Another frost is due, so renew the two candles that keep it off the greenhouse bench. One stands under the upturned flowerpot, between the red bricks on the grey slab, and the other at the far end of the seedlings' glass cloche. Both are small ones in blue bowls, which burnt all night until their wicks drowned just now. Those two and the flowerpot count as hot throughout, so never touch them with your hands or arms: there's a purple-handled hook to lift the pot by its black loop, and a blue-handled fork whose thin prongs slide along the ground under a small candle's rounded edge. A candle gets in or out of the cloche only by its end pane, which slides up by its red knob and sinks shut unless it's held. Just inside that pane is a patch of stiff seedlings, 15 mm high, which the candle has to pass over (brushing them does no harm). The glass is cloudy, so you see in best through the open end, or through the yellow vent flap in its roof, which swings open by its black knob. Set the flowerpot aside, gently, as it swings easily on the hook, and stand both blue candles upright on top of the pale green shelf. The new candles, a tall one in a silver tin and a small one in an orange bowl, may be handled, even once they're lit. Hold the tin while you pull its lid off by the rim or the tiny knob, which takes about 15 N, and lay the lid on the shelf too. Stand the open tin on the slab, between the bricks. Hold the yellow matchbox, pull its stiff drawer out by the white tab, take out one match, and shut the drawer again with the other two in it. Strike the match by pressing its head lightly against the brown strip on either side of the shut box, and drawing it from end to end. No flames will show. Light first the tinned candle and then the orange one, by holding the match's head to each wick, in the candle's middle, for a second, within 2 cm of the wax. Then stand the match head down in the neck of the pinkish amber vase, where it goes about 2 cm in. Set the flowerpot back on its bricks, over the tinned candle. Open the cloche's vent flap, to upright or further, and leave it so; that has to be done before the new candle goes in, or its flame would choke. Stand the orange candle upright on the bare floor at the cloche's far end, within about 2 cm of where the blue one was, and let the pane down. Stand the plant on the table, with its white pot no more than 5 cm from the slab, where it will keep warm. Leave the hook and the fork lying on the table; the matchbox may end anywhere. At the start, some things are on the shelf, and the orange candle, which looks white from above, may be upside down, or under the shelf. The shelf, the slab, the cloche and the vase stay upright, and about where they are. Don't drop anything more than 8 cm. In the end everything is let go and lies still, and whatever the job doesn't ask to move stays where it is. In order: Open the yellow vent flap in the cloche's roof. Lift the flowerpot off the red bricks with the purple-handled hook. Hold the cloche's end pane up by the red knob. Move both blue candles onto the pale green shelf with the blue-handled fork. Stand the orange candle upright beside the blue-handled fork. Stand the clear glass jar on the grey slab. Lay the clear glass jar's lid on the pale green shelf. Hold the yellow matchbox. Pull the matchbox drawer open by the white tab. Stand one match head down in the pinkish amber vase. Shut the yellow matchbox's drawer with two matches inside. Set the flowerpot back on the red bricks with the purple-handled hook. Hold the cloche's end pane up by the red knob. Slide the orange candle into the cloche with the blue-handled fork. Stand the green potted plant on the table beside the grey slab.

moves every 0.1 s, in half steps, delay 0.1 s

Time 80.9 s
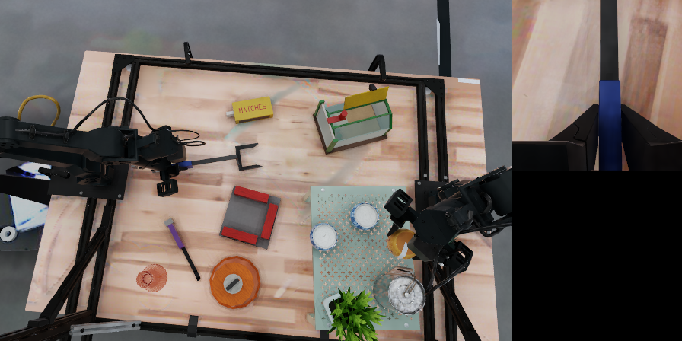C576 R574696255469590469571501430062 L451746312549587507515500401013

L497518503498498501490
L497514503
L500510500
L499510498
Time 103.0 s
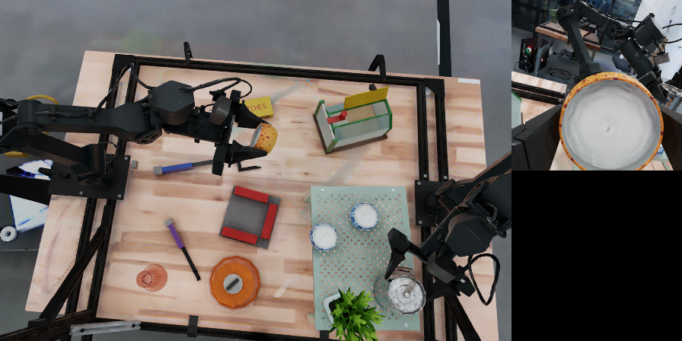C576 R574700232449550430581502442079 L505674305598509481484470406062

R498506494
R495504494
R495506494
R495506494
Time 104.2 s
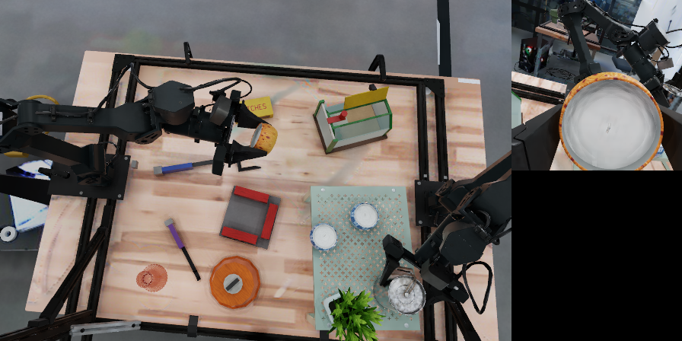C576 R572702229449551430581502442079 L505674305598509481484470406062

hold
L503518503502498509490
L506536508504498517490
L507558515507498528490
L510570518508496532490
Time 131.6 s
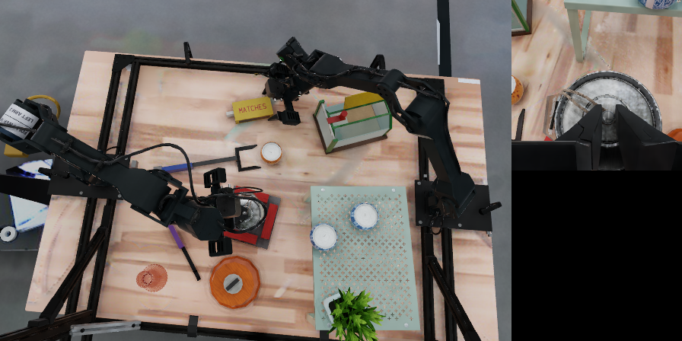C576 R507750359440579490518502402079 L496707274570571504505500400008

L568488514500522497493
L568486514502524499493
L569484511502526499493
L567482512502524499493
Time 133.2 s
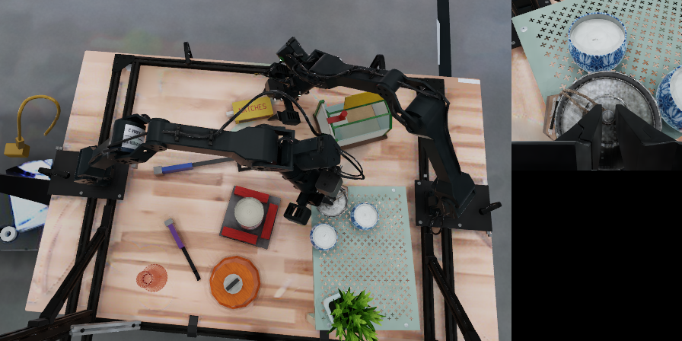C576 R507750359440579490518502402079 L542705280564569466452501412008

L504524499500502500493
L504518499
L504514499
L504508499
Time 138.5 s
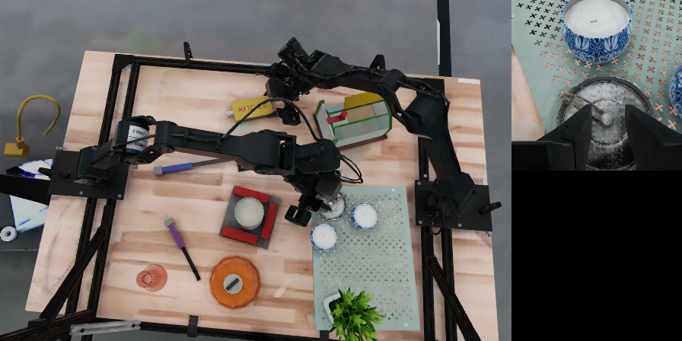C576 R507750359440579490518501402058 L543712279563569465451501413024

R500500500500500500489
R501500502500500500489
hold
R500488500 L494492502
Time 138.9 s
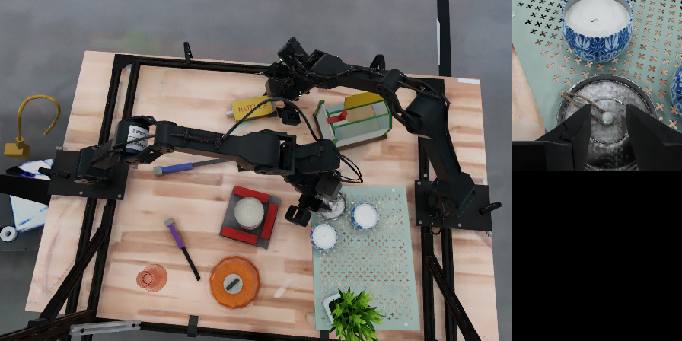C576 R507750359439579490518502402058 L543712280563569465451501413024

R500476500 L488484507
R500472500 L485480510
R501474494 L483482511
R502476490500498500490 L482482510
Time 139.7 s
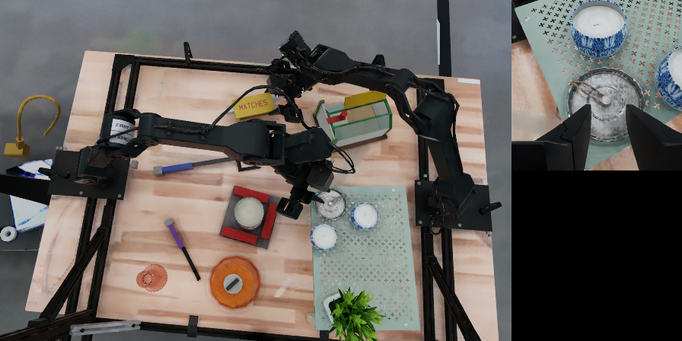C576 R507741356439579489520502402058 L537704283563569465451501413024

R504486489 L491490505
R505484488500496500490 L493494504
R504482486 L493494504
R503482487500496500490 L493494504
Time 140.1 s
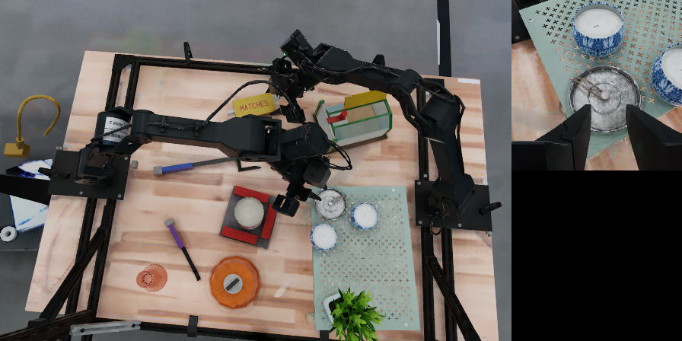C576 R508738355439579488521502402058 L536702284563569465451501413024

R503486487 L494494502
R504486489 L495494504
R502486490502498499490 L495496504
R504490492 L494496502
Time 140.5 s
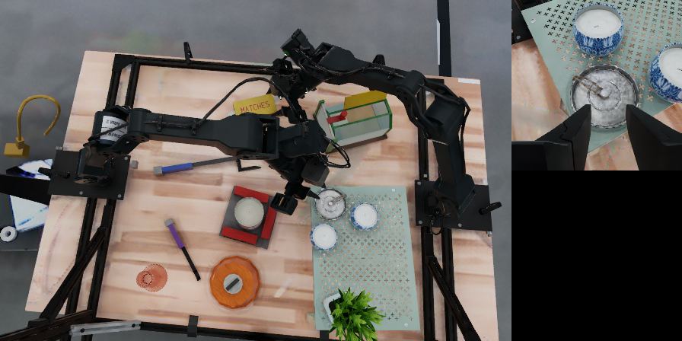C576 R509735352440579487523501403058 L535701284563569465451501413024

R503490495 L496496501
R502492493500498500490 L497498503
R502492496 L497498503
R502494496
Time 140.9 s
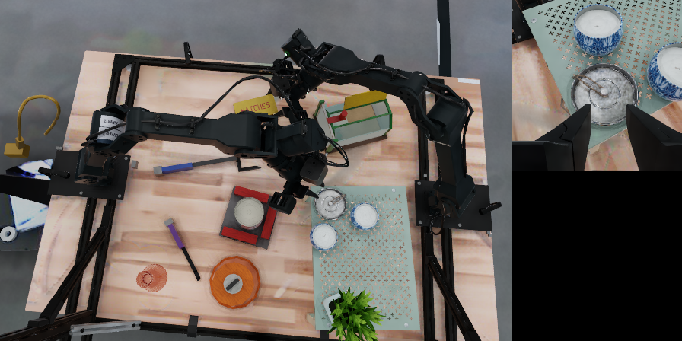C576 R509733351440579487524502403058 L534700285563569465451501413024

R502494496
R502492493500498500490
R502492493
R503492495
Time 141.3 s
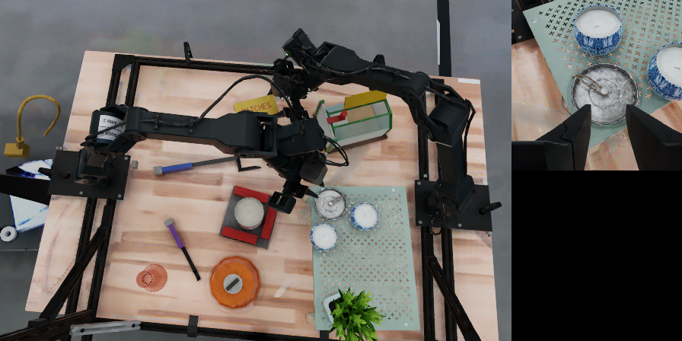C576 R509732350440579486524501403058 L534700285563569465451501413024

R501492494500498500490
R502494493
R502492496
R501492494
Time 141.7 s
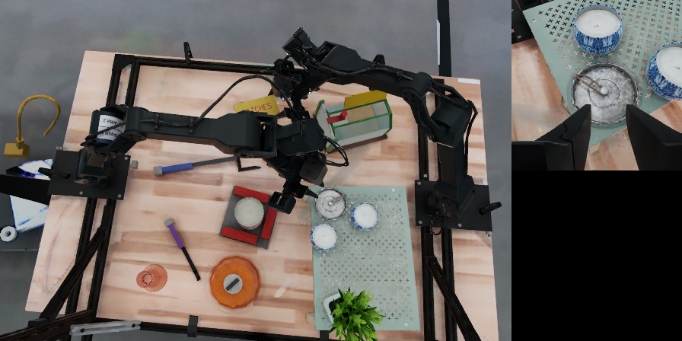C576 R510730349440579486525502403058 L534700285563569465451501413024

R502494496499498498490
R502496496
hold
hold
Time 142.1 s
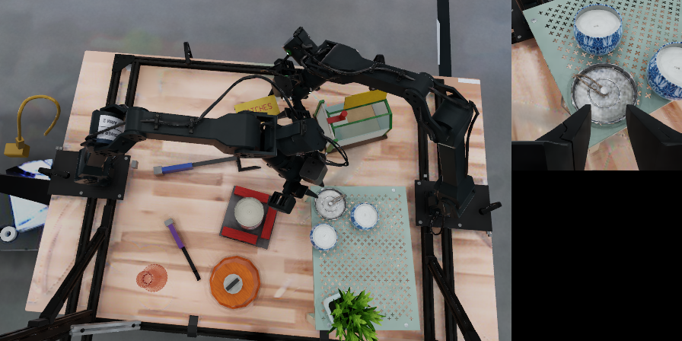C576 R510729348441579485526501403058 L534700285563569465451501413024

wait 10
L497500505
L489502522501494502500
L480506545500488503500
L468510565500480503500
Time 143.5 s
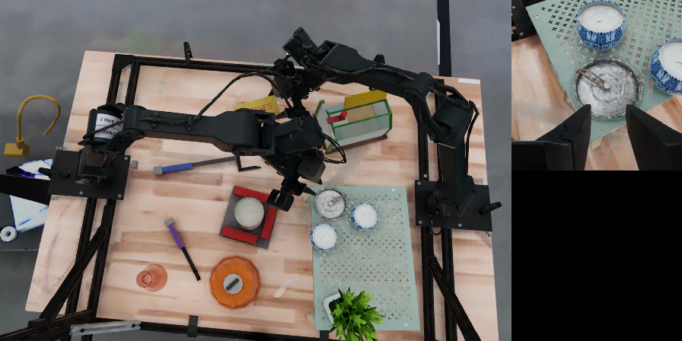C576 R510729348441579485526501403058 L532701289564570467454500411024

L455514581501476504500
L441518592501472504500
L428524598499468506500
L415530601499464506500
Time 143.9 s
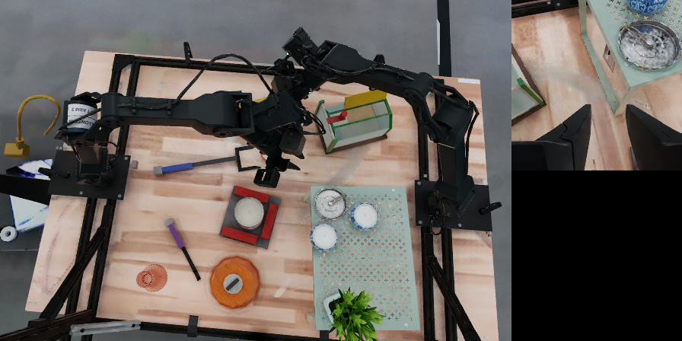C576 R510729348441579485526501403058 L522703304566572478469500405024

L405536596499464506500
L397542592501464504500
L394544582501464504500
L391548572499464506500
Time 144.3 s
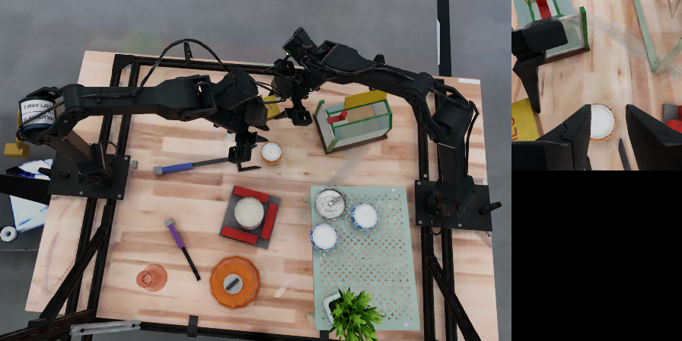C576 R510729348441579485526501403058 L503710323567574495493499400024

L393550559498466504500
L402552547498470504500
L414546537500474503500
L429538527500478503500
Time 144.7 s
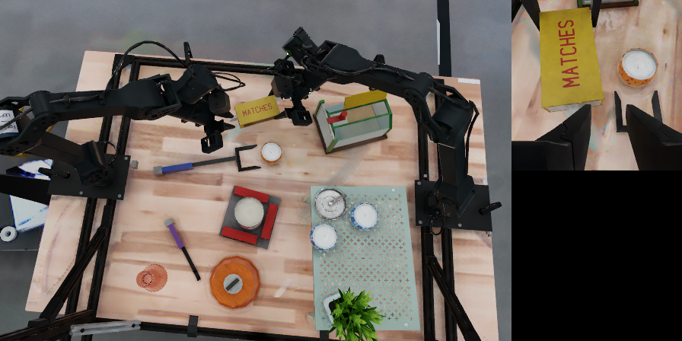C576 R510729348441579485526501403058 L480720335564576510517499401024

L447530518500482503500
L468518511500490500500
L487506506
hold
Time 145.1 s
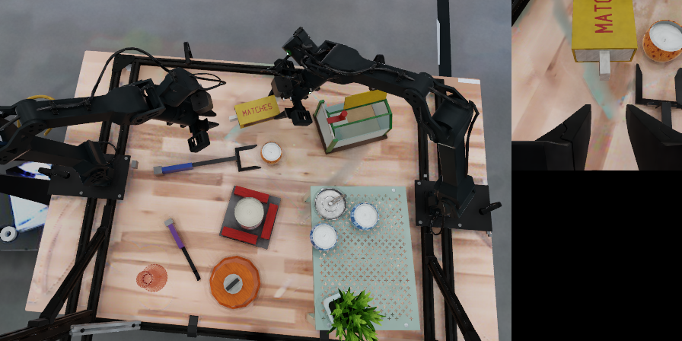C576 R510729348441579485526501403058 L473724337562577516525499403024

hold
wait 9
L519512505
L535518508
L529514507
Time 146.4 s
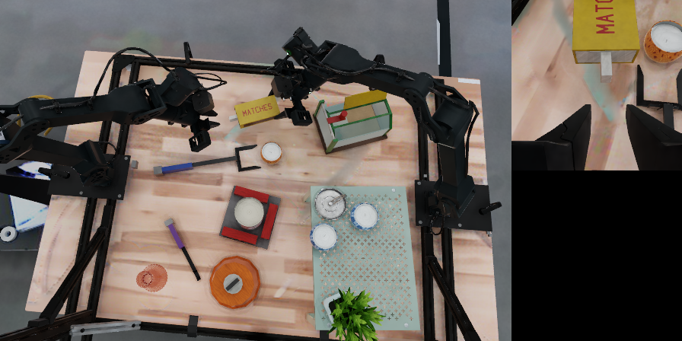C576 R510729348441579485526501403058 L476726338563577515524499403024

L524510507
L522510508
L522508508502498499500
L518506506
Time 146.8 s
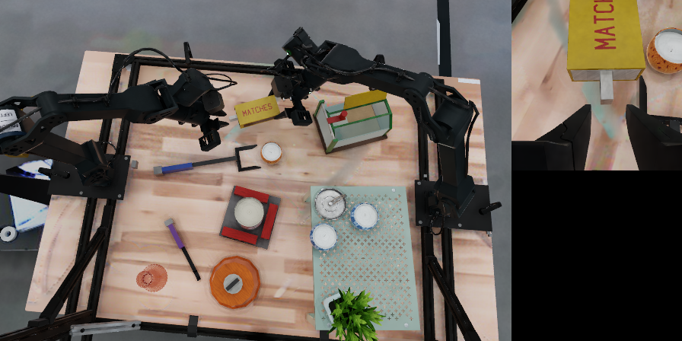C576 R510729348441579485526501403058 L480728339562577516525499403024

L514506504
L513506503
L511504504
L508504504
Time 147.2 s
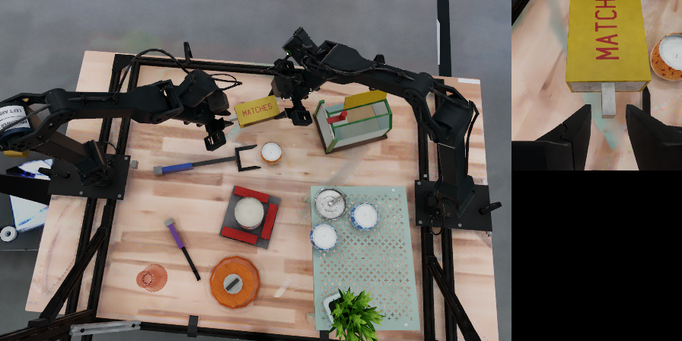C576 R510729348441579485526501403058 L483729340562576516525500403024

L508502504
L510502502
L510502502
L504502502
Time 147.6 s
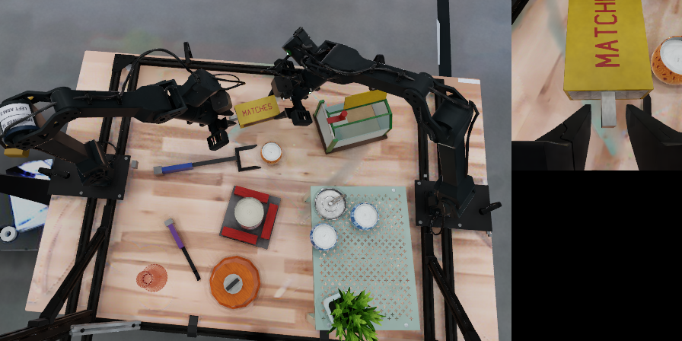C576 R510729348441579485526501403058 L484730340562576516525500403024

hold
hold
hold
L498500501500500500477
L500500500500500500477
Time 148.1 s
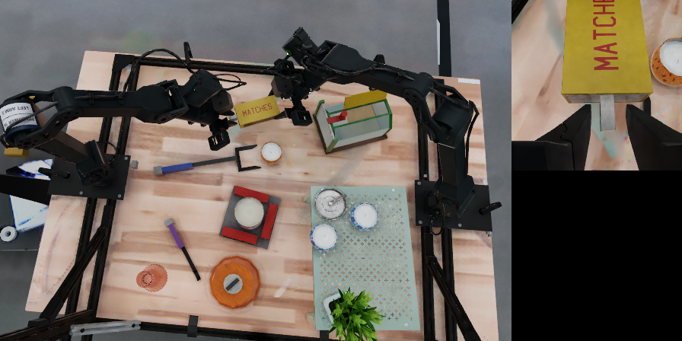C576 R510729348441579485526501403058 L485730340562576516525500403013

L500500500500500500488
L500500500500500500493
L500500500500500500493
L500500500500500500493
L483500496
L467502491
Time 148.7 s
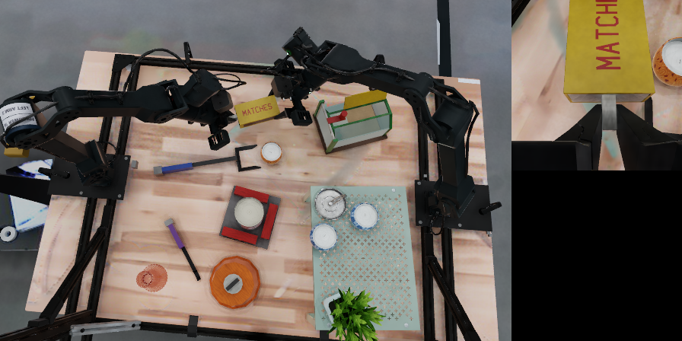C576 R510729348441579485526501403058 L484730340562576517526500403008

L455502486
L449502485
L446502485500498503493
L449502485
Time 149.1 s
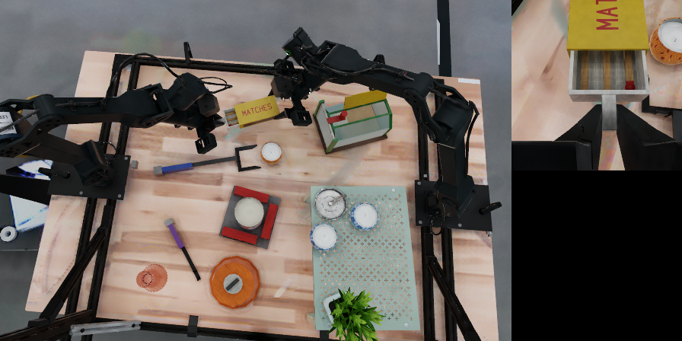C576 R510729348441579485526501403058 L475730338562576517526500403008

L468502490
L474502493
L471500493
L470502491
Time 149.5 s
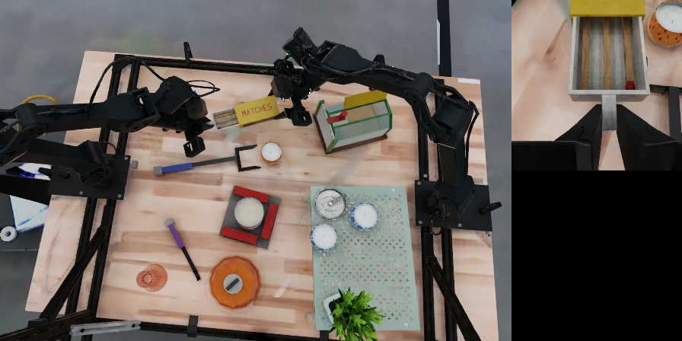C576 R510729348441579485526501403058 L468730335562577517527500404008

L478500492
L482502494
L485500497
L485500497
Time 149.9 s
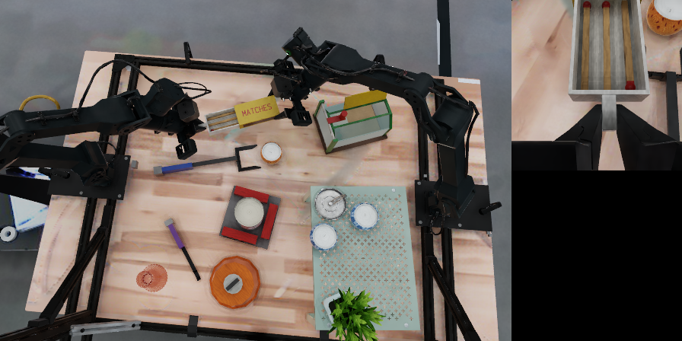C576 R510729348441579485526501403058 L464730334562577517527500404008

L487500497
L489500496
L490502498
L490500498
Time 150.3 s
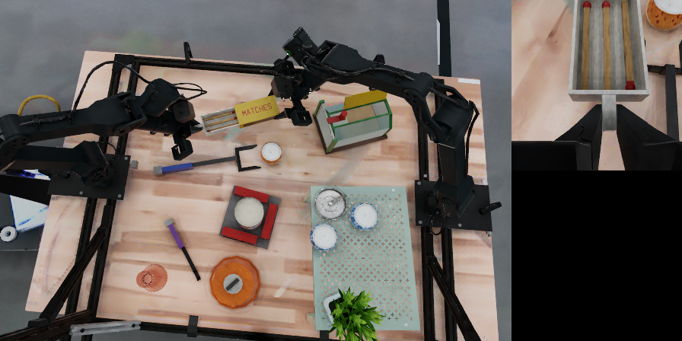C576 R510729348441579485526501403058 L462730334562577517527500404008

L492500496
L494500499
hold
hold
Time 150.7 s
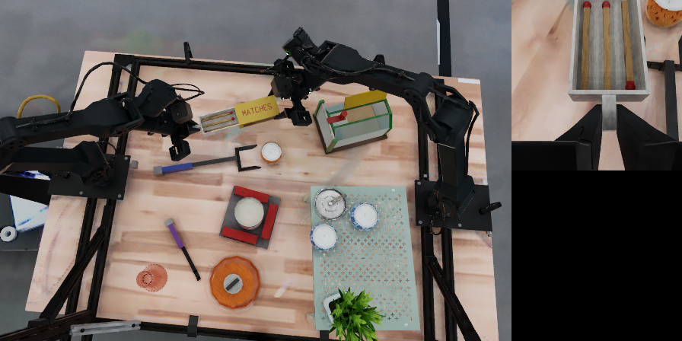C576 R510729348441579485526501403058 L461730334562577517527500404008

hold
hold
L500500500500500500514
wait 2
L500500500500500500492
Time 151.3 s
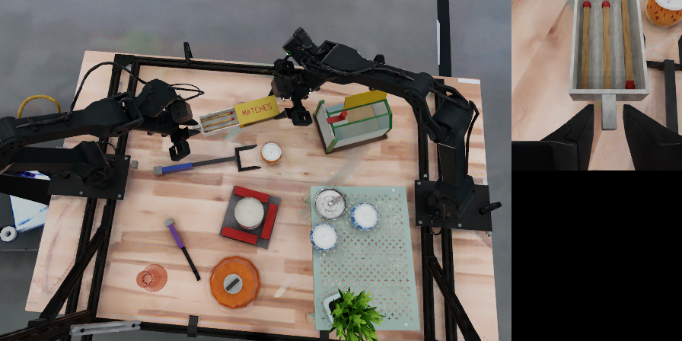C576 R510729348441579485526501403058 L461730334562577517527500404020

L500500500500500500491
L500500500500500500494
hold
hold
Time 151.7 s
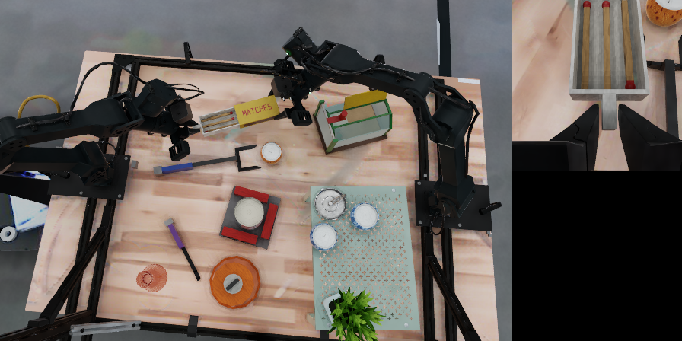C576 R510729348441579485526501403058 L461730334562577517527500404013

hold
L500482500
L500462500
L511462504498500510500
L521476503494500521500
L528486506493500526500
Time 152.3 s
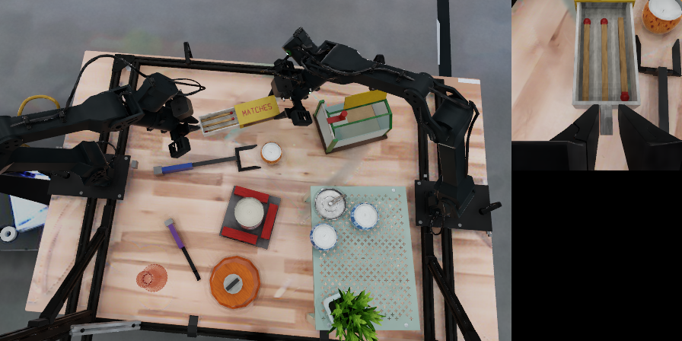C576 R510729348441579485526501403058 L463724334557581515526500403012

L528492508493498529500
L518494506496500517500
L514496504496500514500
L515498506496500517500
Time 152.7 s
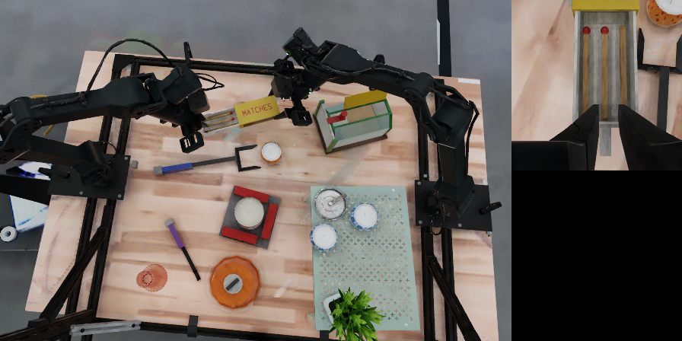C576 R510729348441579485526501403058 L466723335544589512527500404013

L517496504494500518500
L511498504496500511500
L507504502
L503508500500500503500
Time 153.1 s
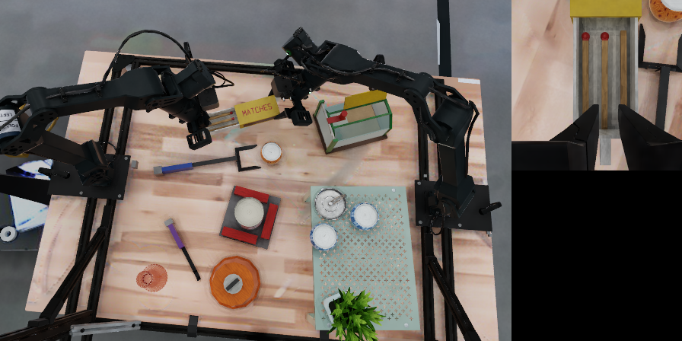C576 R510729348441579485526501403058 L469723336536593509526500403013

L503510500
L503510500500500503500
L503510503
L503508503500498503500
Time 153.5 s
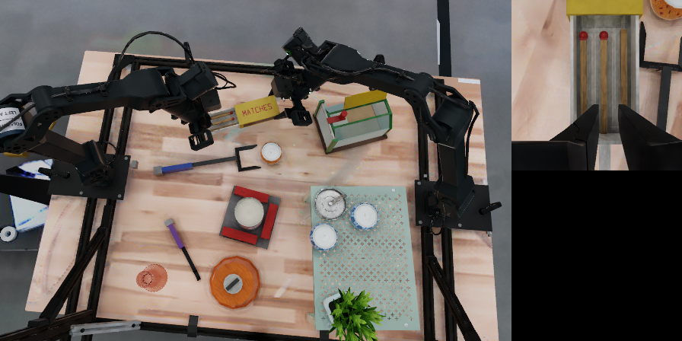C576 R510729348441579485526501403058 L469725336535593509526500403013

L503504500
hold
hold
hold
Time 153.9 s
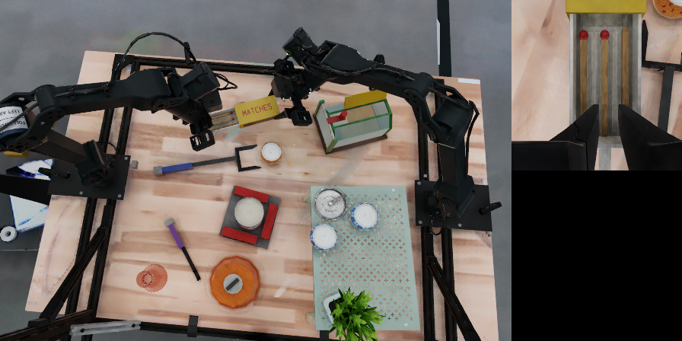C576 R510729348441579485526501403058 L469725336534594509527500404012

hold
L501508502
L501514502
L500516500
L500514500
L498508501
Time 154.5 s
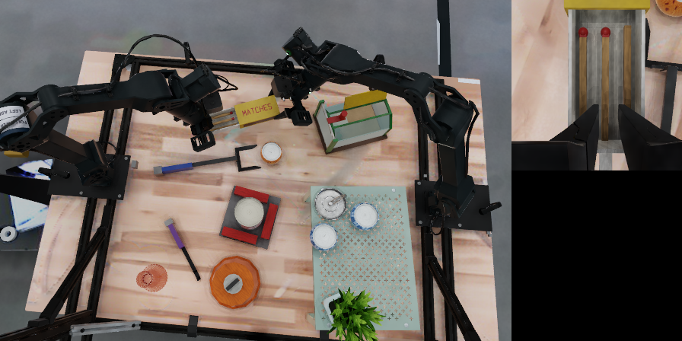C576 R510729348441579485526501403058 L470728336534594509527500404012

L499508498
L500508500
L500510500
L500512500
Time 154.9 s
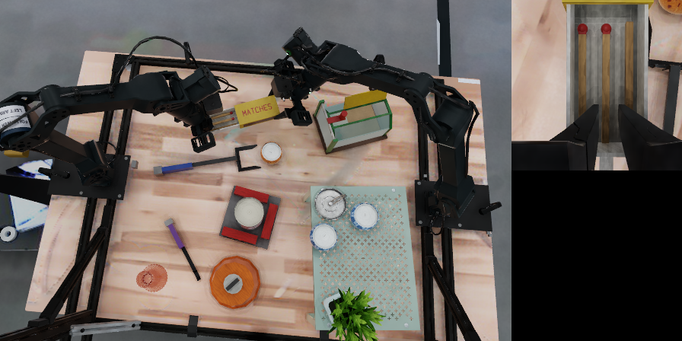C576 R510729348441579485526501403058 L469729336534594509527500404012

L500508500
hold
hold
hold
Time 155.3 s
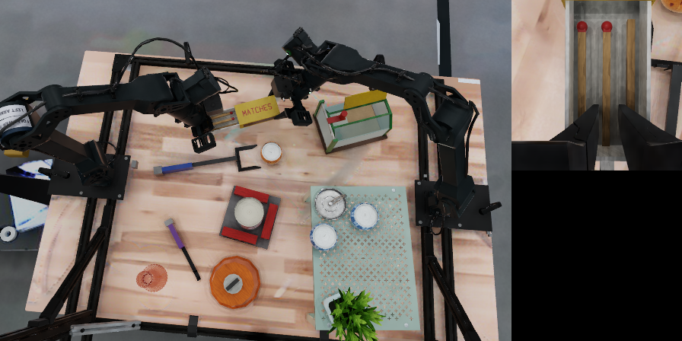C576 R510729348441579485526501403058 L470730336534594509527500404012

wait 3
L500498500500500500488
L500498500500500500488
hold
hold
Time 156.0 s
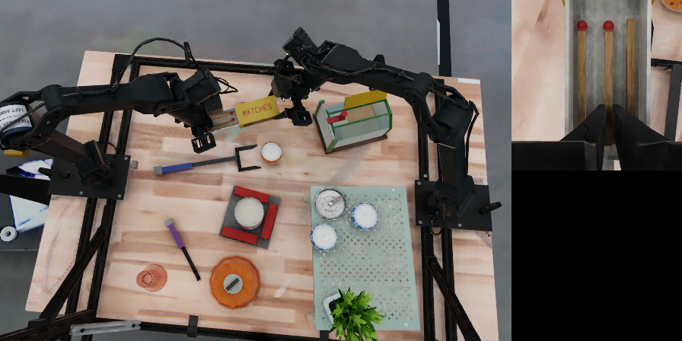C576 R510729348441579485526501403058 L469730336534594509527500404004

hold
L500482500
L500462500
L497456500500496500497
L494460499497492500497
L490478498493480498497
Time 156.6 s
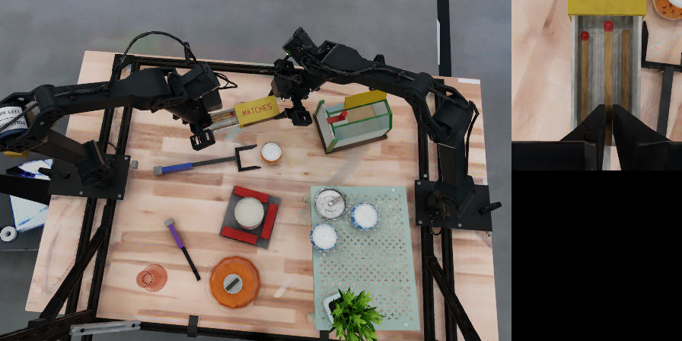C576 R510729348441579485526501403058 L469723336533594510529500404004

L488494495489470496497
L485502494489464496497
L485502497489462496497
L486500496489464496497
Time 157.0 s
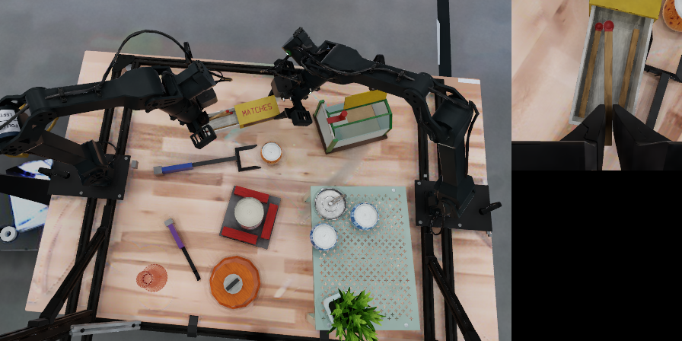C576 R510729348441579485526501403058 L467722335533594511547493412004

L486500496489464496497
L485500497489464496497
L483502496488464495497
L486502496486464496497
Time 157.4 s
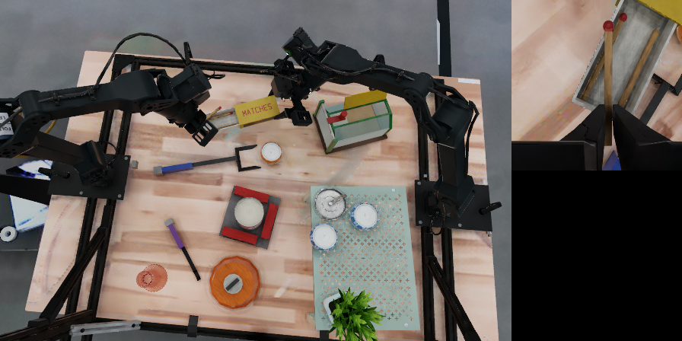C576 R510729348441579485526501403058 L464722334532594513570486430004

L486502496489462496497
L486500496489462496497
L485502497489464496497
L486500499489464496497
